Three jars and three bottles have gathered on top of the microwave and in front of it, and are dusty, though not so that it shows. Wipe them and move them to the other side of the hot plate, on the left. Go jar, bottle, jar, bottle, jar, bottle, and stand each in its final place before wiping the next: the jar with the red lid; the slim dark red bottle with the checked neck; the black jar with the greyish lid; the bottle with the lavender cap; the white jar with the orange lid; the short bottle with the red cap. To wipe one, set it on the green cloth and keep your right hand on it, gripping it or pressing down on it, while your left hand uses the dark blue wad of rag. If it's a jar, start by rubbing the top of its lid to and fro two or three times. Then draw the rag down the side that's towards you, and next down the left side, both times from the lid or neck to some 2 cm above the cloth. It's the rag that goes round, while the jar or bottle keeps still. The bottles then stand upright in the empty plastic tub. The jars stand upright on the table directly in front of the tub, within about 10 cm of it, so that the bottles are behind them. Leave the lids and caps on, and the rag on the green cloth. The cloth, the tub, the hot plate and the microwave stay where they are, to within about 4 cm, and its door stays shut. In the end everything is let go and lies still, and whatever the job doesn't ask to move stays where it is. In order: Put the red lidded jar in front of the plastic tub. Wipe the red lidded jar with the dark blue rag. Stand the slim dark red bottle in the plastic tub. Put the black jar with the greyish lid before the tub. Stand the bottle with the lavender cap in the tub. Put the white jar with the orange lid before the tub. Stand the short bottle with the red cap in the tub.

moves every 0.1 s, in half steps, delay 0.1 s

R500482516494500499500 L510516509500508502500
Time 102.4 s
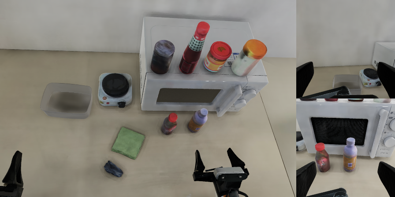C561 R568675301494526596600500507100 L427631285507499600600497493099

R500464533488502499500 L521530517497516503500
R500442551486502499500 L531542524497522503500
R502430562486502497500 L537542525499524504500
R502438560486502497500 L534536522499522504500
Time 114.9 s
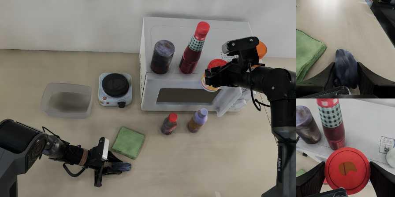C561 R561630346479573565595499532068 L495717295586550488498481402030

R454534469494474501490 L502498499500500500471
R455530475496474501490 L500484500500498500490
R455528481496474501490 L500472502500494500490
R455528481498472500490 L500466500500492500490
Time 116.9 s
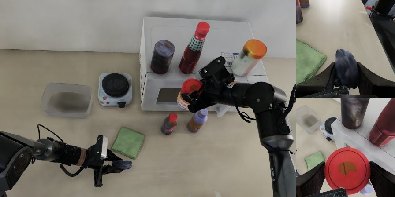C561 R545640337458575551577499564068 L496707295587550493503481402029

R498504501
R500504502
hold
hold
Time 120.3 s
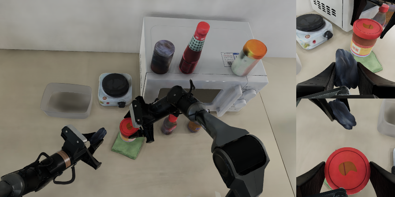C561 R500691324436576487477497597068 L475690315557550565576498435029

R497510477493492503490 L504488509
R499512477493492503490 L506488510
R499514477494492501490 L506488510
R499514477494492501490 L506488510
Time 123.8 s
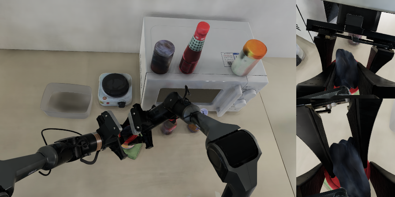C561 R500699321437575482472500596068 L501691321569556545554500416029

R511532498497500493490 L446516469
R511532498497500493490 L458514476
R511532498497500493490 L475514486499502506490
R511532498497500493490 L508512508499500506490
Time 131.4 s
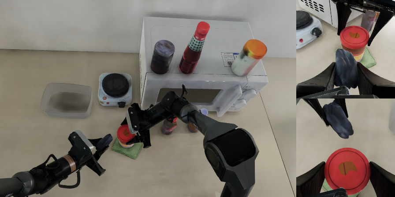C561 R498700322437576482473500596068 L480696311562551560570499428028

R496486501
R498488501
R498490501
R498490501
R498492501
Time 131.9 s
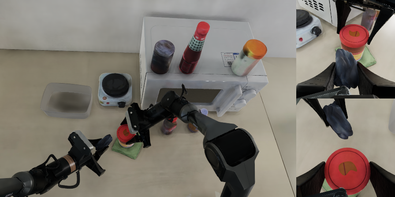C561 R498699322437576482472500596068 L480696311562551559570499428028

R498492501
R500494500
R500496500
hold
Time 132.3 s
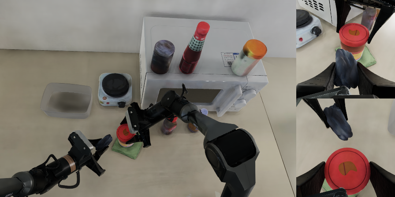C561 R498698322437576482472499596068 L480696311562551559570499428028

hold
hold
L481496502500492500490
L462490503500486500490
R485476501499506504490 L439488504500478500490
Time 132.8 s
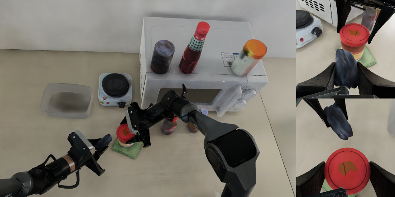C561 R498698322437576482472499596068 L479695311561551560570500429028

R475452500498510508490 L424486507500472500490
R450446505495522511490 L416484507500468498490
R429448506496530516490 L414484506500468498490
R443468507497524512490 L441492505500478500490
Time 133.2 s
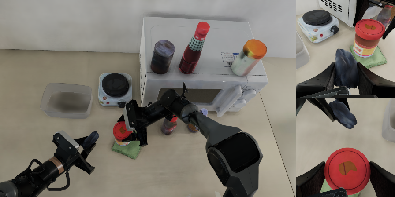C561 R493692322433573486479500598068 L467692312552550569580500440028

R441476513501528506490 L444492503500476500490
R435478513502534500490 L436488503500474498490
R451482517502530499490 L448492502500478500490
R441476517504532501490 L442492503502476500490
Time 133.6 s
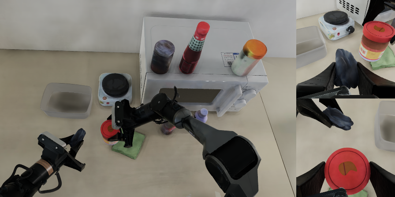C561 R483689321430571494494502600068 L457689312543549576587500451028

R432474517504534501490 L434488503502474500490
R420474524506544501490 L419484504502468499490
R412474523506546501490 L415484503502464500490
R416482523506546501490 L418484501502464500490
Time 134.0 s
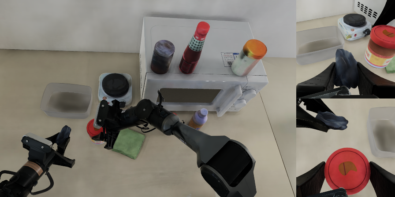C561 R471685321430571506511503599068 L446686313530547583594500466028

R422490527506544501490 L416484499502464500490
R428494528508540502490 L414484500502464499490
R431492531510536502490 L414484498502464500490
R435490530511532505490 L416482499502464499490
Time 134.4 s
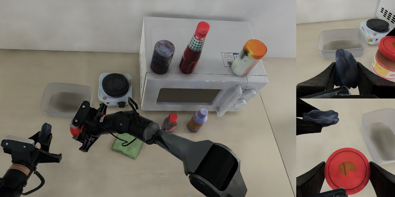C561 R459685320434573519532505595068 L432683313512544589599500486028

R437486530513530507490 L418480497502466500490
R436488526514530510490 L418476499502464499490
R433490521514528511490 L419472502504464499490
R429490524511530513490 L419470504504466499490
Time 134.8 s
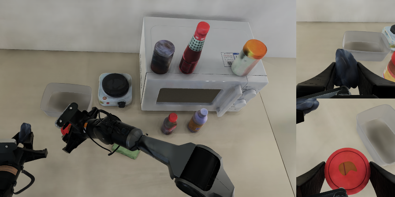C561 R451689321441576529548504588068 L419680312494544590600500507028

R425488530511530513490 L417468503504466501490
R432488546511534513490 L426470501504468501490
R442490556514536511490 L436472501504474499490
R458506548514524510490 L461480501502484500490
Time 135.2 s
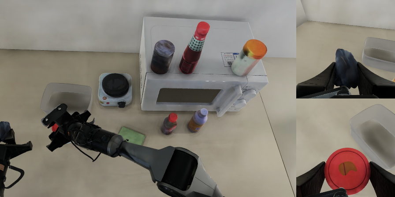C561 R442692325449575542565503576068 L406676312476543587597500526028

R470516532512512509490 L481486504502492500490
R477520519513500507490 L493492503
R476504513510496509490 L497494503
R473498508510492511490 L497494503
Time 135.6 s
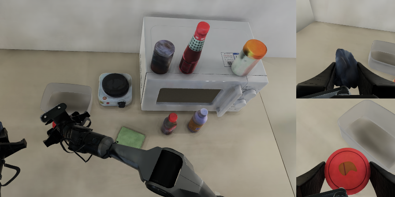C561 R441699330456575549575501567068 L402675312472542586595500531028

R472494506512490511490 L499494504
R474496506512488511490 L499494504
R474498504510488509490 L499496504
R477498503509488506490
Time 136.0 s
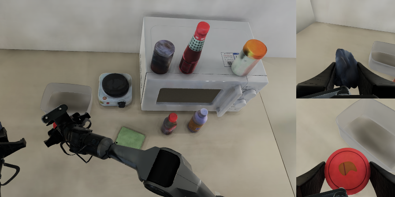C561 R441701330455574550575501566068 L402674312471542586595500532028

R477496501509490506490
R481502502509490506490
R481504502509490504490
R482504500507490504490
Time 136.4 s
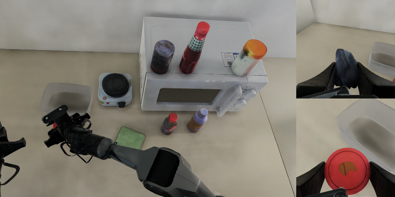C561 R440702331454573550575501566068 L402674312471541586595500532028

R484504500507490504490
R484504500505490503490
R484504498505490503490
R484504498508488502490
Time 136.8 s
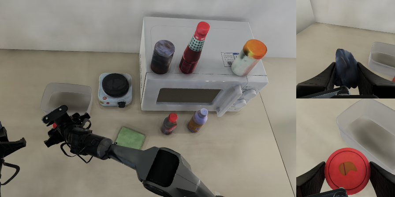C561 R440702331454573551575501566068 L402674312471541586595500531028

R484504498505490503490
R486502499505492503490
R492504500504494501490
R498502500
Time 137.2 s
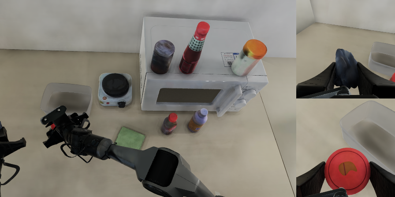C561 R438702331451571551573501569068 L402674312471541586595500531028

R500502500
hold
hold
R502502500500500500519
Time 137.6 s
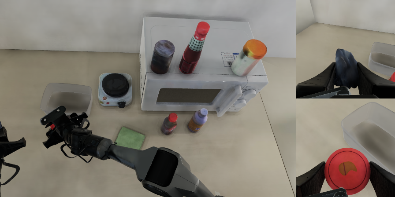C561 R438702331450571551572501570068 L402674312471541587595500531028

R502502500500500500519
R500502498498500500516
R504506499
R506506499
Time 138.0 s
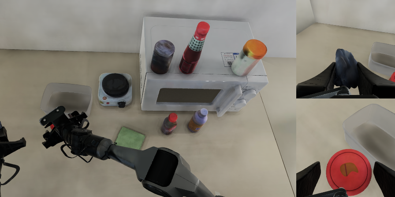C561 R437701331449570550571501570086 L402674312471541587595500531028

R504504501
R504504501
R512474491
R521442482
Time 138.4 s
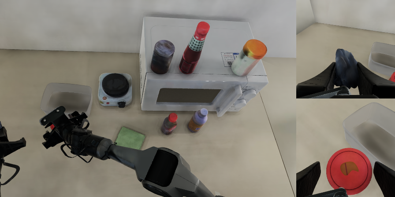C561 R438702330450571550571501570086 L402674312471541587595500531028

R534404479
R540380479502502499500
R554376490
R565382503501502496500
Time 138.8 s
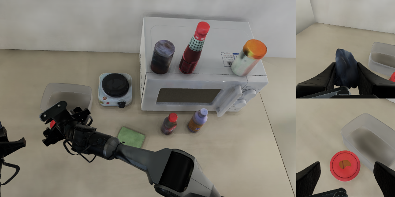C561 R443686328450570551572501569086 L402674312471541587595500531028

R574396519501502496500
R580408535501504496500
R584414543501506496485
R585418541500506498485
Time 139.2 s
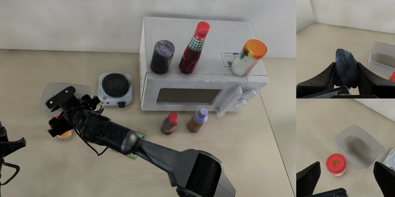C561 R453667330451570552572500569082 L402674312471541587595500531028

R583416538502504499492
R580414537
R579414539504504501500
R579414539
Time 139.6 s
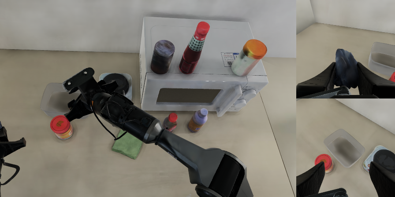C561 R466653336453570554574498567071 L402674312471541587595500531028

R580414537503504503500
R580416535
R579416533505502503500
R580418533505502503500
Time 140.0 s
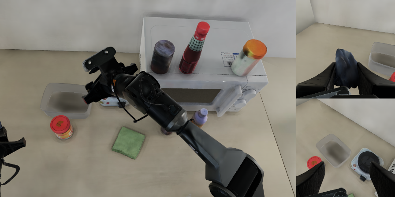C561 R479639342453569556575498566071 L402674312471541587595500531028

R581420531507502504500
R581422529507502504500
R582424526507502504500
R583424524509502504500
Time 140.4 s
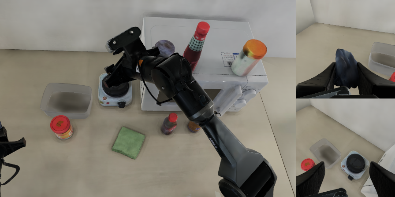C561 R493626348453566559576497565071 L402674312471541587595500531028

R583428522509502506500
R582430519511502507500
R583434515513502507500
R583436513512504509500
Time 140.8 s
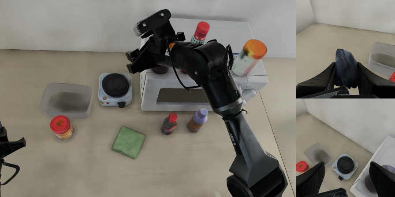C561 R506614352452561563577496563071 L402674312471541587595500531028

R582442511514504510500
R580446511514504510500
R556462507511502507500
R556470505511502507500
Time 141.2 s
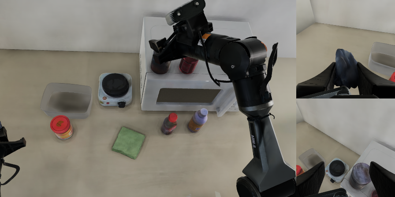C561 R520605354451554568579495561071 L402674312471541587595500531028

R565474505510502509500
R551482504508502508500
R554482505510504509500
R564486507512506511500
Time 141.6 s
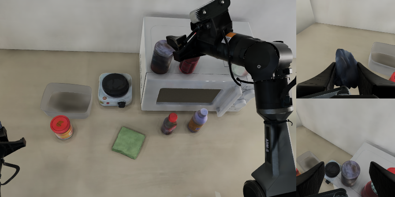C561 R529601354449549571580496560071 L402674312471541587595500531028

R580492509513508513500
R581496507513508513500
R556498507510506511500
R546502505510506509500
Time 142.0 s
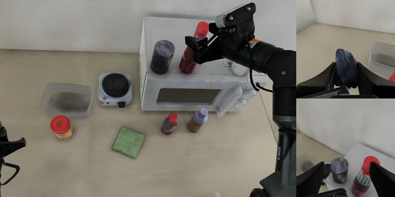C561 R541601354449543575582497557071 L402674312471541587595500531028

R544504506508506508500
R544506506508506508500
R540504505506506508500
R526500504504504507500
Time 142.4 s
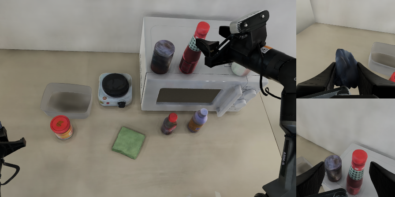C561 R548603354450538577583499555071 L402674312471541587595500531028

R521498505505504505500
R521500505505504505500
R523502506505506505500
R523502506505506505500
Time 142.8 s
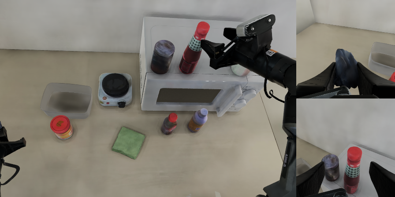C561 R551604354449536578584500554071 L402674312471541587595500531028

R523502506505506505500
R524502504505504505500
R519500505503504505500
R513498505
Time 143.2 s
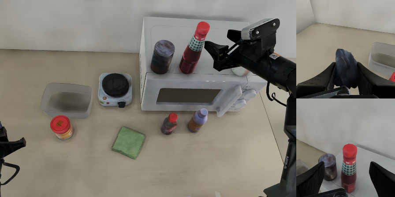C561 R554605354450534580585500553071 L402674312471541587595500531028

R507496504
R505498503
R505498503
R505498503
R505498503
R505498503
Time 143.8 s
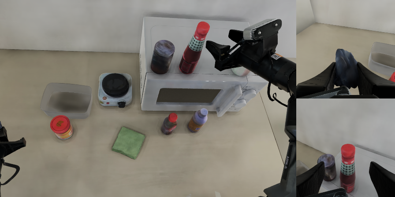C561 R555604354450533580585501552071 L402674312471541587595500531028

hold
hold
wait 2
R493504513
R484508525
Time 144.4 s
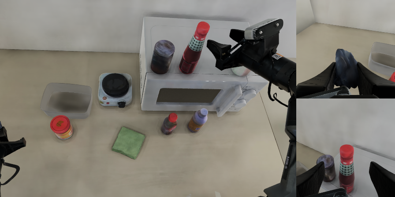C561 R555604354451532581586501552071 L402674312471541587595500531028

R473516543
R464524557
R465526562
R465524560
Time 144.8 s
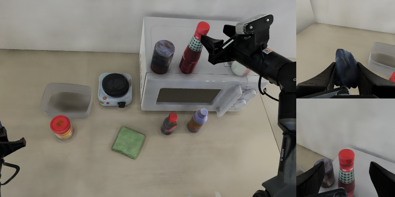C561 R552606361451532581586501552071 L402674312471541587595500531028

R472518549
R474514539
R483510527
R488506518
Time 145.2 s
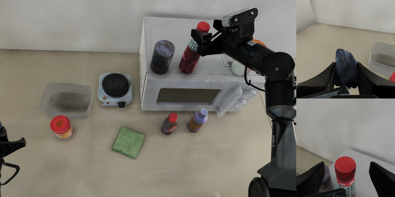C561 R548609368451532581586501551071 L402674312471541587595500531028

R491504510
R492502506
R493504504500500500460
R495504505500500500460
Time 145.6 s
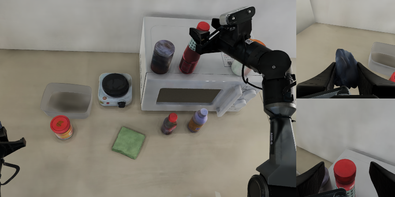C561 R547609369451532581586501551064 L402674312471541587595500531028

R497504503500500500460
R498506501500500500462
R500506502498500500467
R500506502498500500467
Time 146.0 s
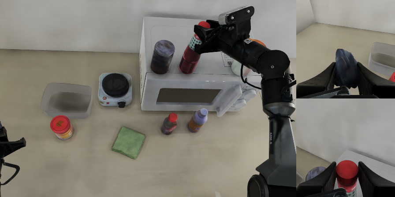C561 R546609370451532581586501551033 L402674312471541587595500531028

R500504502500500500467
R500504502
R500504502
R500504500
R500504500
R500488500
R500470498502500500490
R501458496
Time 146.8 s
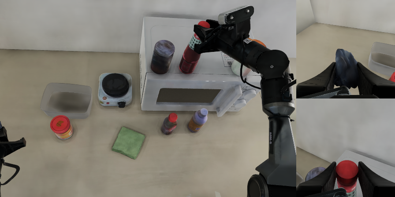C561 R546609370451532581586501551033 L402674312471541587595500531028

R499448494
R498450491
R499452487508500502490
R499452485510500502490
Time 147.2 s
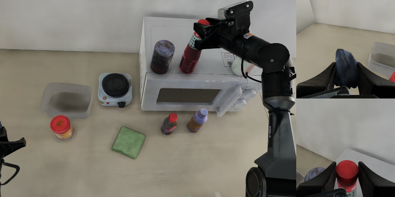C561 R546609371451536580586502551033 L402674312471541587595500531028

R499452485512500503490
R497452485512500503490
R497452485512500503490
R499454487512502503490
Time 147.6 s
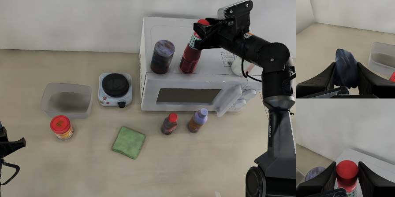C561 R546609371451536579585502552033 L402674312471541587595500531028

R500458490510502502490
R500466490510502502490
R502474492508502502490
R503486497
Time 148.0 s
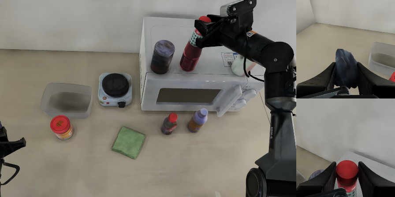C561 R546605370450533580585501552033 L402674312471541587595500531028

R501496502
R501500504
hold
hold
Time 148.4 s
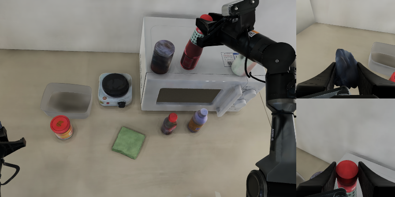C561 R546603370451532581586501551033 L402674312471541587595500531028

hold
hold
R500504500
hold
hold
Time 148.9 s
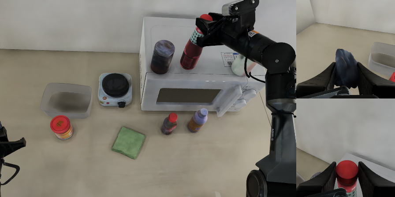C561 R546603370451531581586501551033 L402674312471541587595500531028

hold
hold
R498480491499506498490
R494460480498514500490
R490462455500522500490
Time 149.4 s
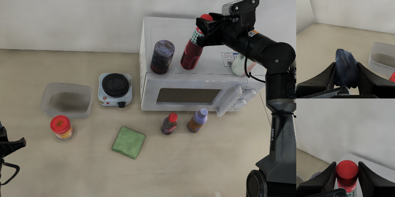C561 R546603370453532582587501550033 L402674312471541587595500531028

R483474432500526500490
R474490426500522500490
R469506431500516500490
R460518443500510498490
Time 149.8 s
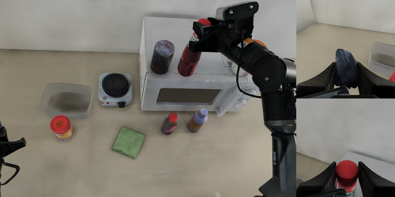C561 R541599359461533586591502540033 L402674312471541587595500531028

R454522452500506498490
R448524459502500499490
R448522461506498499490
R447526465508494500490
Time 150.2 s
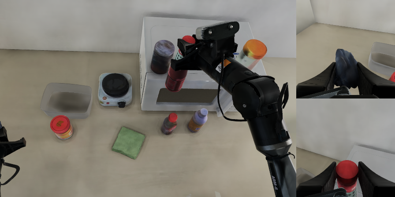C561 R531604349461536585592503540033 L402674312471541587595500531028

R446528467508494500490
R447532471507492497490 L518506500500508500490
R447534471507492497490 L537510500500516500490
R449538472507492497490 L560518500500524500490
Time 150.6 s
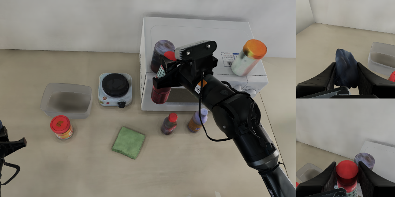C561 R521612342457536583589504545033 L403674313473541587596500530028

R451538472509490498490 L575528497498530500490
R453540472509490498490 L581528496498534500490
R453542472509488498490 L581526496498534501490
R452544470511488498490 L581524495498536501490
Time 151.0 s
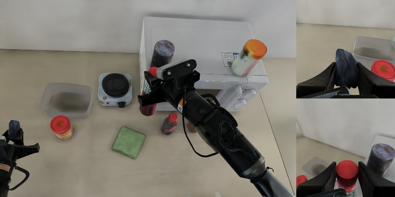C561 R513622336452537580587504550033 L415677313489542590599500513028

R454544471511486498490 L583526495498536501490
R455548473513482499490 L584526493496536501490
R457550473512480501490 L582528493496536501490
R461556474512476501490 L580530490494536501490
